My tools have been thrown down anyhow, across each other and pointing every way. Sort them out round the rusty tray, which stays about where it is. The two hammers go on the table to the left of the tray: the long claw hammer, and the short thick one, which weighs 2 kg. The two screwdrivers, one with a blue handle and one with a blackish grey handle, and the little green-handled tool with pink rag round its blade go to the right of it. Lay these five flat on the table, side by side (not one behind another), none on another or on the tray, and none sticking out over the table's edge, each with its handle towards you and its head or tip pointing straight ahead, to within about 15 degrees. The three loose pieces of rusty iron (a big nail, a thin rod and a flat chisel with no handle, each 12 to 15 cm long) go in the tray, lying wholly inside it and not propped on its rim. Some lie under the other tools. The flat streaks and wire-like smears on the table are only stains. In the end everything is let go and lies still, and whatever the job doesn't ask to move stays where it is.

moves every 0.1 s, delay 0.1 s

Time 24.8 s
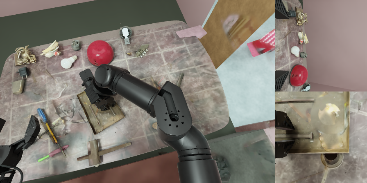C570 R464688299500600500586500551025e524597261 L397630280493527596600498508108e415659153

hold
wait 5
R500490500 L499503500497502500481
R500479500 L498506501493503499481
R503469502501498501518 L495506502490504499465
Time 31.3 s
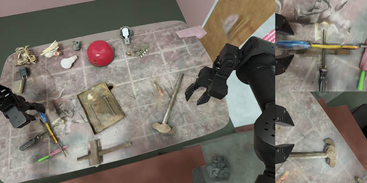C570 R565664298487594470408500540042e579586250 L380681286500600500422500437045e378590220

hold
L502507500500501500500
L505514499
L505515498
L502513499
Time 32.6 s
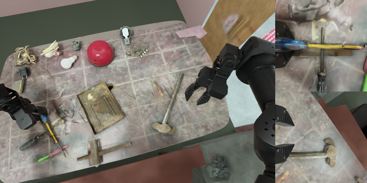C570 R565664298487594470408500540042e579586250 L380688286500600500422500438024e380593221

L501490500
L500480500
L499468502
L500462503
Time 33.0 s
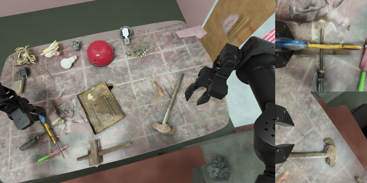C570 R565664298487594470408500540042e579586250 L380683285500600499422499438024e378590220

L501467504
L501474503
L500486501
L500494502
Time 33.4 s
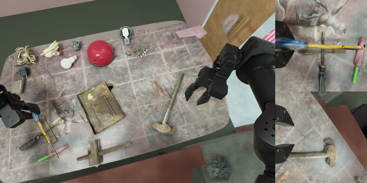C570 R565664298487594470408500540042e579586250 L381672286500600500421499438024e375585218

hold
hold
L507499500500496500490
L513499499499492500490
L523499496498488499490
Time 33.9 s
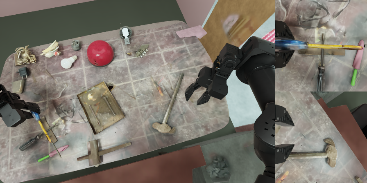C570 R565664298487594470408500540042e579586250 L382671286500600499425499434024e374584217

L528499495498485499490
L533499494498484499490
L534499494498482499490
L535499493498482499490
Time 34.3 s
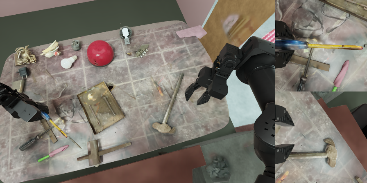C570 R565664298487594470408500540042e579586250 L394671285501600497443498418024e371582214

L535498493498482499490
L535498494498482499490
L535498495498482499490e503504503
L536498495498482498490e504506504
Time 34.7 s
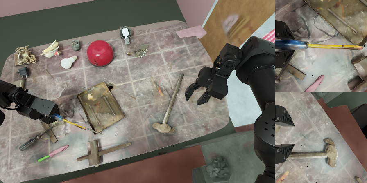C570 R565664298487594470408500540042e579586250 L407671282504600494469496405024e371581214

L538500494498482497490
L537500495499482498490
L536499494499482498490
L536499494499482498490
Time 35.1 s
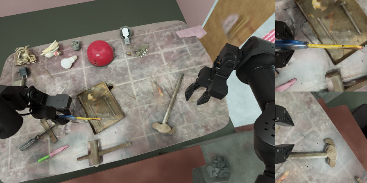C570 R565664298487594470408500540042e579586250 L422671280509599494497494400024e374582217

L536499495499482499490
L537499494499482499490
L537499494499482498490
L536499494499482498490
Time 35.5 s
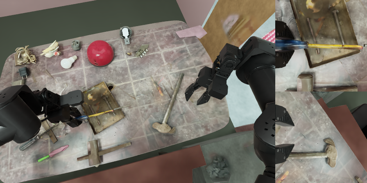C570 R565664298487594470408500540042e579586250 L436671278512599495526492404024e380586222

L536499495499482499490
L538499495498482498490
L538499494498481498490
L535498497498480499490
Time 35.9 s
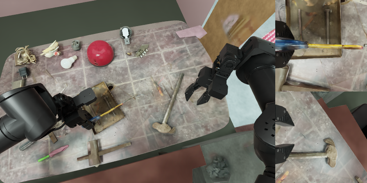C570 R565664298487594470408500540042e579586250 L451671275514599496550490414024e389594227

L534496500499477500490e524495511
L540495498498474500490e521493510
L544495498498472500490e517490508
L543496498497469502490e514489507
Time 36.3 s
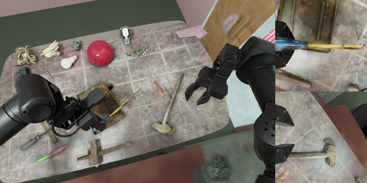C570 R565664298487594470408500540042e579586250 L463672273517599498566487426024e395592230

L540498498496468503490e512492505
L536501497495469504490e511497504
L532503494495474503490
L531503492497481501490
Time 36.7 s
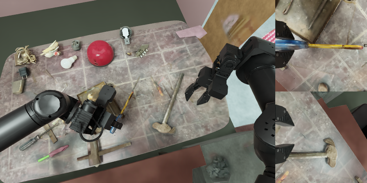C570 R565664298487594470408500540042e579586250 L479670273516599500590485458024e400591232

L533502493498482500490
L535502491497482499490
L535501491497482498490e513522500
L535500492497482498490e515524500
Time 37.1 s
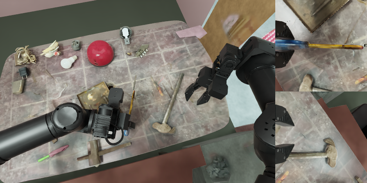C570 R565664298487594470408500540042e579586250 L492671271516599501598485487024e404594233

L537499490497482497490
L536501491498482498490
L535505492498483498490
L523517493498490498490
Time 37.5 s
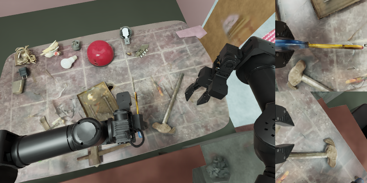C570 R565664298487594470408500540042e579586250 L506671269518598503597482515024e411602233

L510524496499496499490
L502525499499497500490e506518495
L503513499e504513496
L502511498
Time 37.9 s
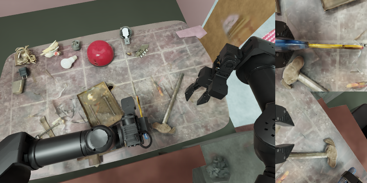C570 R565664298487594470408500540042e579586250 L510680267519598503596481523024e416608232

L502511500
L501513499
L501511499
L501508499
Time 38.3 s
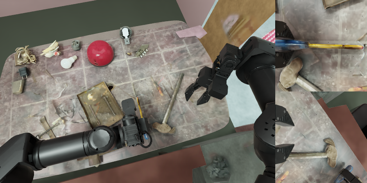C570 R565664298487594470408500540042e579586250 L511684267519598503595481523024e416610231

L500505499
L501506499
L501507500
L500508499
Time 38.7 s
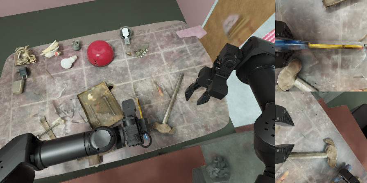C570 R565664298487594470408500540042e579586250 L511686267519598503595481523024e417611231

L501505500
L501503499500500500514
L501501499500500500511
L501500499500500500509
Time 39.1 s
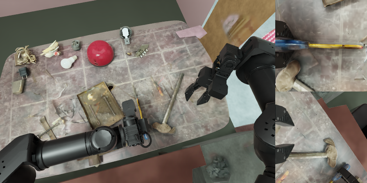C570 R565664298487594470408500540042e579586250 L511688267519598503595481523028e417612230

hold
hold
hold
hold
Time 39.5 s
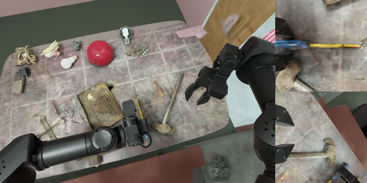C570 R565664298487594470408500540042e579586250 L511688267519598503595481523034e417612230

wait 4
L498490500
L496479500
L488465502501501500511
L482458501501502500511
L474471500501505500508
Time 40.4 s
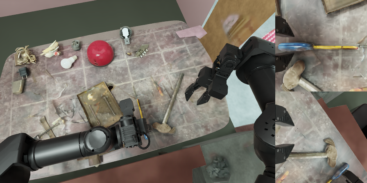C570 R565664298487594470408500540042e579586250 L507679266518598502596482522039e413609231

L468487499502508501500
L463495498501508502500
L476496499501505501500
L476498500501505501500
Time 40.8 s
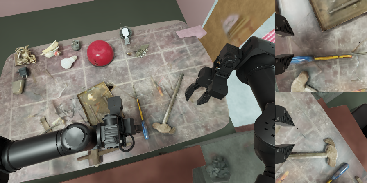C570 R565664298487594470408500540042e579586250 L495673265517599502598483513044e401604230

L469499497501508501500
L462499499501508501500
L475499499500506501500
L475499499501506501500
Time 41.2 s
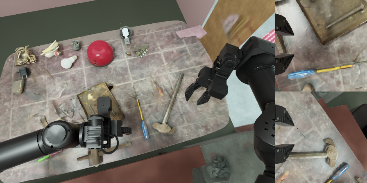C570 R565664298487594470408500540042e579586250 L483673264516599501599484502044e392602227

L468499498501508501500
L462500499501508502500
L475499500501505501500
L474499499501505501500
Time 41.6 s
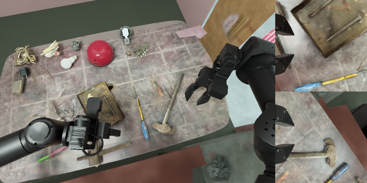C570 R565664298487594470408500540042e579586250 L471673263514599500599486492044e384599223

L468499497501508501500e482488490
L463500499501508501500e480487488
L474499500501505501500
L473499500501505501500
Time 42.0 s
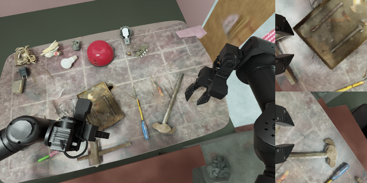C570 R565664298487594470408500540042e579586250 L459674262513599500597487481044e377596219

L468499498502508501500
L462500499502507502500
L475499499501505501500
L474498500501505501500
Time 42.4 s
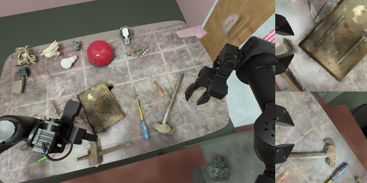C570 R565664298487594470408500540042e579586250 L447674260511599500595490471044e372594215

L468498499501508501500
L463498500501508501500
L475497500501505500500
L475497500501504500500
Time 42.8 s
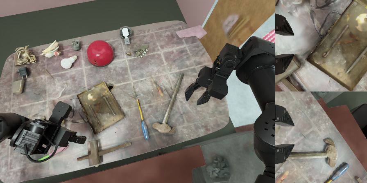C570 R565664298487594470408500540042e579586250 L434674259509600500592492461044e368593211

L469498498502507500500
L463499498502508501500
L476499498501505500500
L477499499501505500500
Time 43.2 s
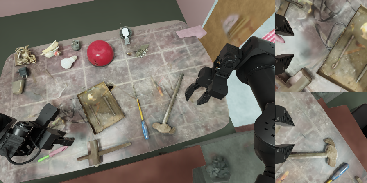C570 R565664298487594470408500540042e579586250 L422674258508600502587494451044e364593206

L469499497501507500500
L465498496501507500500
L477498497501505500500e491494488
L478498497501506500500e490489487
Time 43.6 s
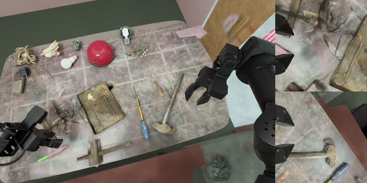C570 R565664298487594470408500540042e579586250 L410674257508600503582495443044e360595200

L469498498501508501500
L465497495501508501500
L478497496501506500500
L477499494501506500500
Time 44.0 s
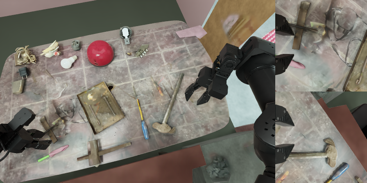C570 R565664298487594470408500540042e579586250 L397674257508600504576497435044e356591193

L469500496502508500500e489481476
L464500494501508501500e489483474
L474500495500505501500
L478501495500504500500
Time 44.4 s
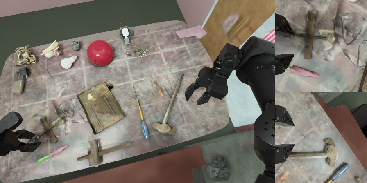C570 R565664298487594470408500540042e579586250 L386674255508600505568498427044e352586184

L477501497501505500500
L477502496501504500500
L482502497501503500500
L484501498500502500500
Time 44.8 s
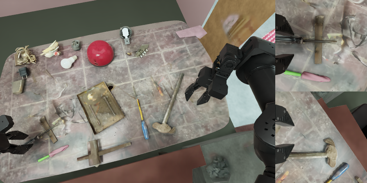C570 R565664298487594470408500540042e579586250 L377675254508600506563499422044e350585178

L490500499500502500500
L492503500
L494505499
L494506498500500500500
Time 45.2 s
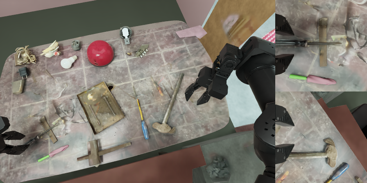C570 R565664298487594470408500540042e579586250 L373676254508600506560500420044e350585176

L494506498
L494506499500501500500
L494506499
L496503498
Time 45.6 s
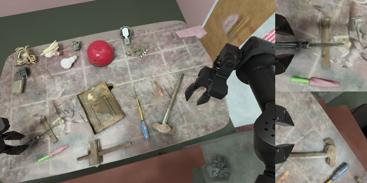C570 R565664298487594470408500540042e579586250 L372678254508599506559501419044e349586175

L498501498
hold
hold
L499510499
L498521499
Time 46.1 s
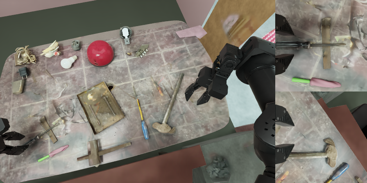C570 R565664298487594470408500540042e579586250 L371679254508599506559501419044e349586175

L499524498
L500521498
L500514499
L500510499
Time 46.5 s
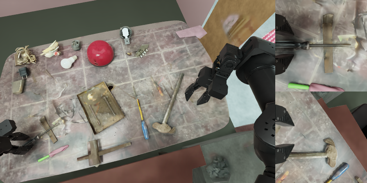C570 R565664298487594470408500540042e579586250 L371687254508599506559500419044e350589177

L500505500500500500460
L500502499500500500460
L500500500500500500465
L500500500500500500476
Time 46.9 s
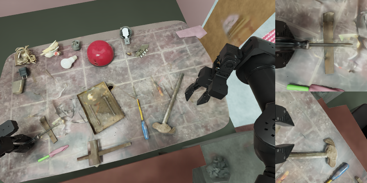C570 R565664298487594470408500540042e579586250 L371689254508599506559500419025e350589177

L499500500500500500476
L499500500500500500476
L500490500
L500480500
L499467502
L499461503
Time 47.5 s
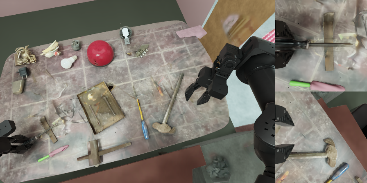C570 R565664298487594470408500540042e579586250 L371684252508600505559499419025e350588176

L500465505
L500472504
L499485502
L499494502
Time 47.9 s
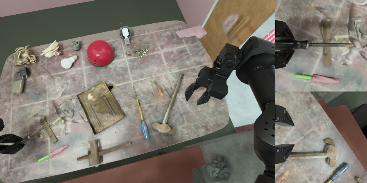C570 R565664298487594470408500540042e579586250 L371673253508600506559500419025e349585174

L500498501
L499498501
L499498501
L500498501
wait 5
L511500503500497499490
L521500505500494498490
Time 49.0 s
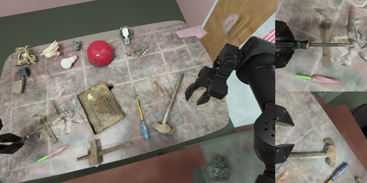C570 R565664298487594470408500540042e579586250 L371672254508599506560500420025e349585174

L531500506501493498490
L534501506501492499490
L535500507501493498490
L535500508502492498490
